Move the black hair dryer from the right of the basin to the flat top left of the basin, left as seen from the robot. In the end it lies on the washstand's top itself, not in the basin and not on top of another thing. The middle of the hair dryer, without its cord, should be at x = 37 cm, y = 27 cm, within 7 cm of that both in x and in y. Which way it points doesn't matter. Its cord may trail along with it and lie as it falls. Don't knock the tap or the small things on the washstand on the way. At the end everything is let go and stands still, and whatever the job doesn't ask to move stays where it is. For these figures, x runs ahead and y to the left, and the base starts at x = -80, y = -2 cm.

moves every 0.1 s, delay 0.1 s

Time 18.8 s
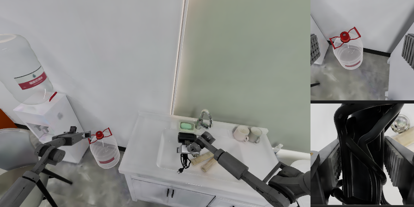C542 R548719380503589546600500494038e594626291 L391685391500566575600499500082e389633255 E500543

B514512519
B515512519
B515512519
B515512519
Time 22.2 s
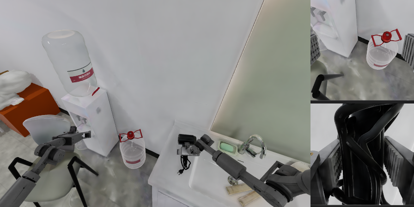C542 R549727381503588547600499494038e592626292 L391685391500566575600499500082e389633255 E500543

R499512500e499495511
R501506501
R500505501
R500506500
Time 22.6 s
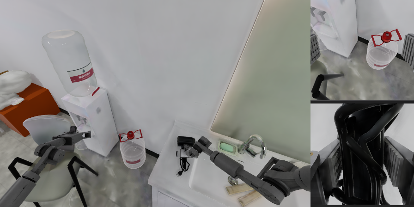C542 R549730381503588547600499494038e591624295 L391685391500566575600499500082e389633255 E500543

R500506500
R499506500e499496508
R499505500e500495509
R500504501
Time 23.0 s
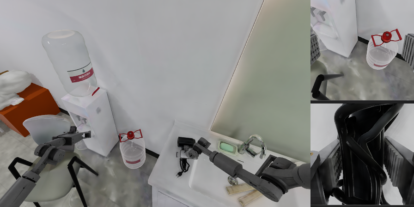C542 R548733380503589546600500494037e591624296 L391685391500566575600499500082e389633255 E500543

R501505501
R500503500
hold
hold
